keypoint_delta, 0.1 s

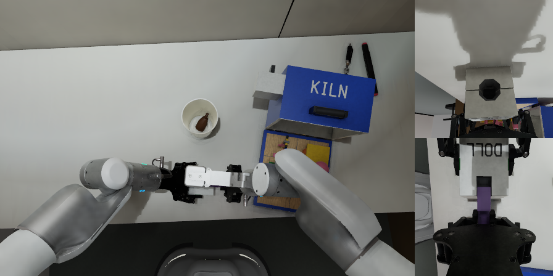R 37 829 45, -35 94 3, 4 -2 100, 16. L -38 815 47, 64 77 -2, 3 0 100, 58. Camera 866, -1 98 19, 100 1 0

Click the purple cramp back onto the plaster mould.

R491500499498500515497500484 L500500500500500487500500513
